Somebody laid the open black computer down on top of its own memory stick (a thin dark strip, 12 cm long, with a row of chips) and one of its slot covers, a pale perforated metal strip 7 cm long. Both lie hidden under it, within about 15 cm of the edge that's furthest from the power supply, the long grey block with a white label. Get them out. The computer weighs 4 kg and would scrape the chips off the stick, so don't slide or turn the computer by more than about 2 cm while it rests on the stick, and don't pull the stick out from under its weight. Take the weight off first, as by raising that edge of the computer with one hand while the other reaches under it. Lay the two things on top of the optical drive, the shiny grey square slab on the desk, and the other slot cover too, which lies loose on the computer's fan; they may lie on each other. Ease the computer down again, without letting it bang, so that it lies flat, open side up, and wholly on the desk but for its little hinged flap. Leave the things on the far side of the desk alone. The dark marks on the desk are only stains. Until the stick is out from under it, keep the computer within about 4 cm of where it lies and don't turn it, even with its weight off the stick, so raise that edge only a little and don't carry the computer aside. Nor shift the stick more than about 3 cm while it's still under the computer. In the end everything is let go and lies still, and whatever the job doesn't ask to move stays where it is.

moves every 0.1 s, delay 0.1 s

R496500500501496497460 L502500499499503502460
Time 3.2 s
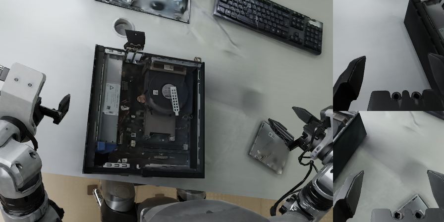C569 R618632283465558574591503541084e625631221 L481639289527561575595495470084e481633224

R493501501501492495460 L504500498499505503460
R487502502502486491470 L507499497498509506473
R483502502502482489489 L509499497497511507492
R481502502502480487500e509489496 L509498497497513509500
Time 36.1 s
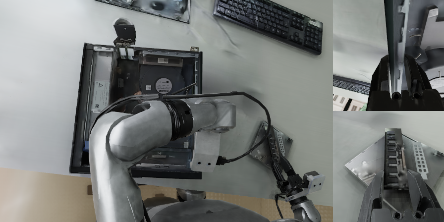C569 R643669257482535592598502519030e631618204 L564643276522597515402521504019e513588258

R506502495e497503493
R504500496e498501493
R503500496
R503499497
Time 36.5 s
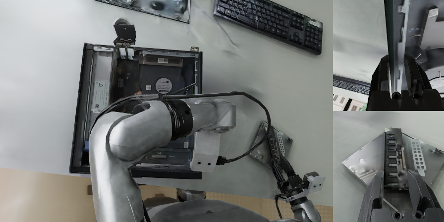C569 R644669257482535592598502518030e630619203 L564643276522597515402521504019e513588258

R503500496
R502500496
R501500497
hold
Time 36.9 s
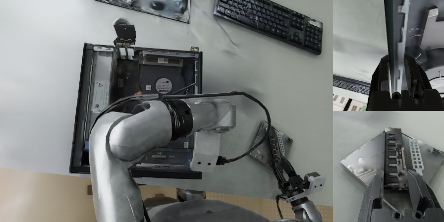C569 R644669256483536592598501518030e630619203 L564643276522597515402521504019e513588258

hold
hold
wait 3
R500500500500501500515
R500500501500501500515
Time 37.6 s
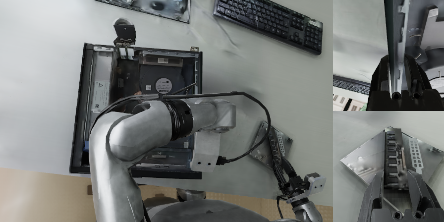C569 R644669256483536592598501518032e630619203 L564643276522597515402521504019e513588258

R500500501500500500511
hold
hold
hold
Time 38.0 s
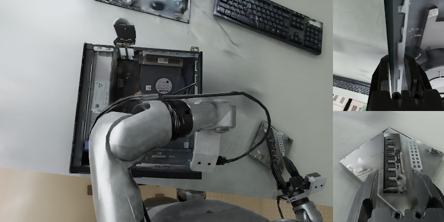C569 R645669256483536592598500518045e630619203 L564643276522597515402521504019e513588258

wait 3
R497495499
R494489499
R482487504501494501494 L499499500
R472489509501488501494 L499499500500500499490
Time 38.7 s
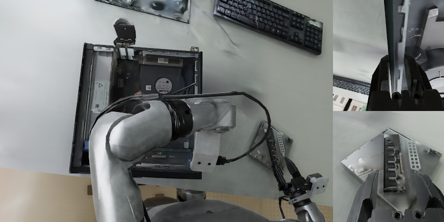C569 R644667256483537591598500518044e631616202 L564643276522597515402521504019e513588258

R463494513501483501495 L499498500
R459498514501480501500 L498498500
R470500509501486501500 L498498500
R471501508500485501500 L498497501500500499490
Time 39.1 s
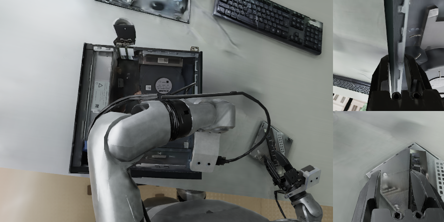C569 R632665260465536587593500537039e632614205 L564642276523596515403522504019e512588258

R467500510500482501500 L497497501499500498490
R473500508500486501500 L498498501
R472501507500485501500 L498498500
R466501509500483501500 L497498500
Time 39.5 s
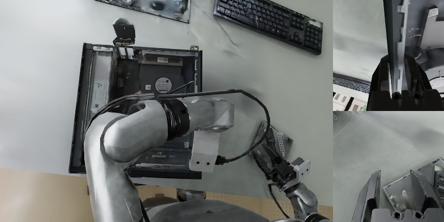C569 R623665263451535580585500552039e633614208 L564641276524596514403524504019e511587258

R473500508500486501500 L497498500
R471502507499486501500e499505505 L497498500500499499490
R467501511500484501500e498508508 L497498500500499498490
R471499512502485501500 L497498500
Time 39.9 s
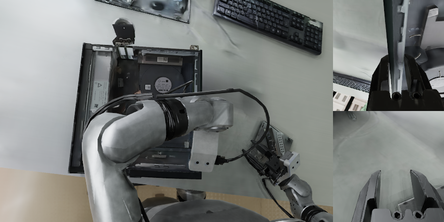C569 R613666266437535570575502566039e633616212 L563640276525596515403525504019e510587258

R471500513501486501500 L497499500
R467502514501486501500 L497500500
R465503515501486500500 L497499500
R463504513500485501500 L497500500
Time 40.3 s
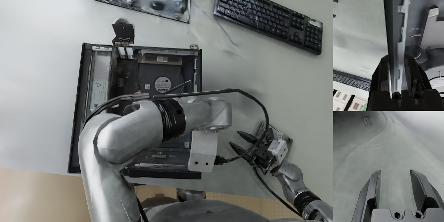C569 R603667271426534558562500579039e631619216 L563640276526595515404526504019e509587257

R462504515500484501500 L497500500
R463504515500485501500 L497500500
R466505515500485500500 L497500500
R468504513500486500500 L498500500
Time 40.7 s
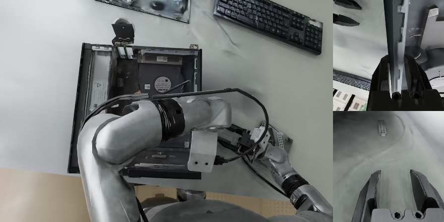C569 R589669277416533543546501589039e629624224 L563639276527595515404526504019e509587257

R471503513500488500500 L498501500
R477502510500490500500 L498501500
R481501509501492500500
R484499508501493501500
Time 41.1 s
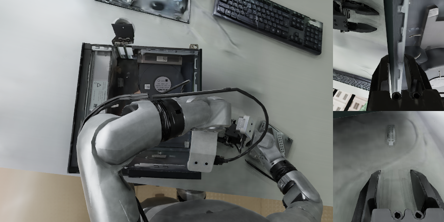C569 R580671281411534531534502594039e624628231 L563639276527595515404527504019e509587257

R486498507501494501500
R488497507501495501500
R489496506502496501500
R489496506502496501500
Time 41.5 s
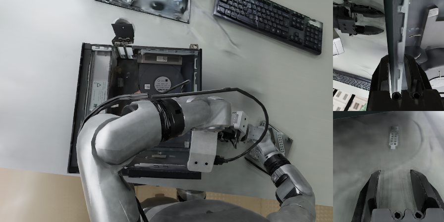C569 R576672282409534526528502596039e621630235 L563639276527595515404527504019e509587257

R489495506502496501500
R489495507502496501500
R490495506502497502500
R493495505502498502500
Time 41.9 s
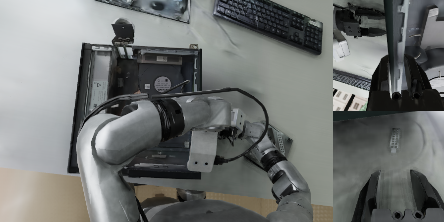C569 R574672283409534522525502597039e620631237 L562639276527595515404527504019e509587257

R495494504502499502500
R495492504503499502500
R494492504503499502500
R494492504503499502500
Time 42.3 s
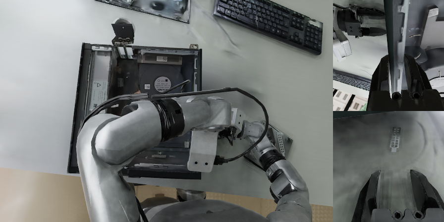C569 R574673283409534522524503597039e619631237 L562639276527595515404527504019e509587257

R495493504
R497495503
R499497502
R499498501
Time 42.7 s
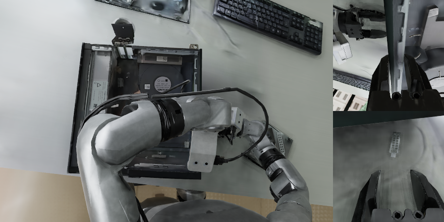C569 R573671284408533521523501597039e619631238 L562639276527595515404527504019e509587257

hold
hold
hold
hold
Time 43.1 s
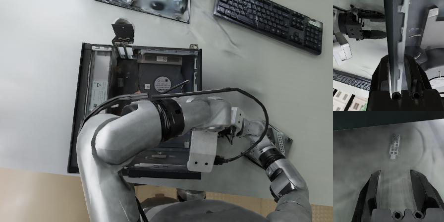C569 R572671284408532521523501597039e619631238 L562639276527595515404527504019e509587257

R498501501499500499500
R496502502
R494503501499499498500
R493505500499498497500
R492505499499498497500
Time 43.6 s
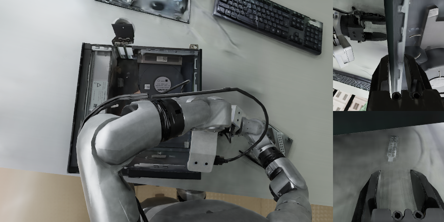C569 R571671285408533522524501597039e618631238 L562639276527595515404527504019e509587257

R492505499499498497500
R492505498499498498500
R492505499499498498500
R492505499499498498500
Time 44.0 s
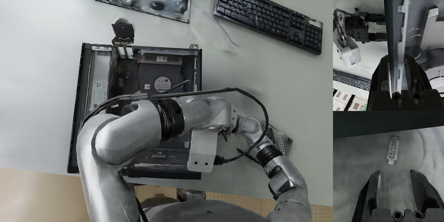C569 R569671286409535521522501597039e618631240 L562639276527595515404527504019e509587257

R493505499499499497500
R493505499498499497500
R492504499499498497500
R493504500499498497500
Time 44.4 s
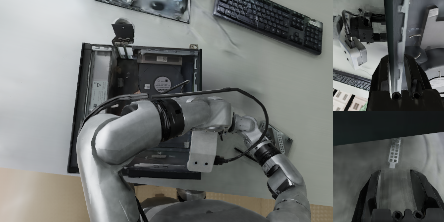C569 R566672286409537520522501598039e617631240 L562639276527595515404527504019e509587257

R492504499
R492504499
R492503499
R492503499
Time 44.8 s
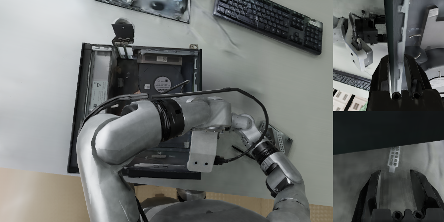C569 R564673287410538519521501598039e616631242 L562639276527595515404527504019e509587257

R492503499
R491503500
R491503500
R492503500
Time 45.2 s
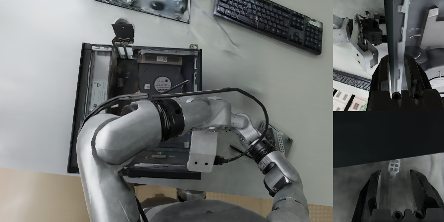C569 R561673287409538519521501598039e615631242 L562639276527595515404527504019e509587257

R493504500
R493504500
R492503500
R494503500
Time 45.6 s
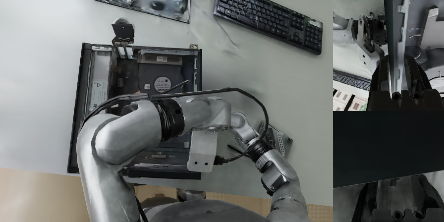C569 R559673288409538519521501598039e613632243 L562639276527595515404527504019e509587257

R496504499
R498505498
R499506499
R499506499
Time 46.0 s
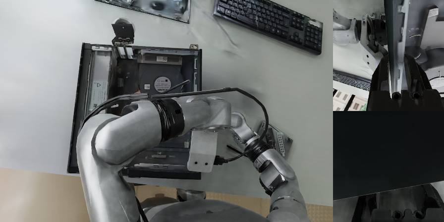C569 R558674288410538519521501598039e612632243 L562639276527595515404527504019e509587257

R499505498
R499505498
R500506498
R500500500500500500500
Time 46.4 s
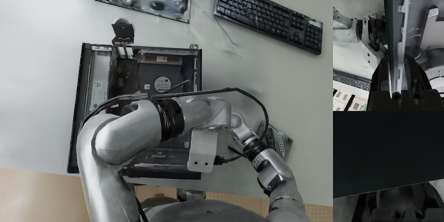C569 R557675288409538519521501598039e612633244 L562639276527595515404527504019e509587257

R500500500
hold
hold
R499502499
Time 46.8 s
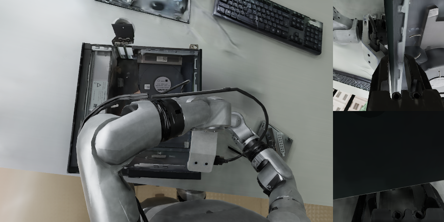C569 R557675288409538519521501598039e611633244 L562639276527595515404527504019e509587257

R500503498
R500504498
R500504498
R500506498
R501507497
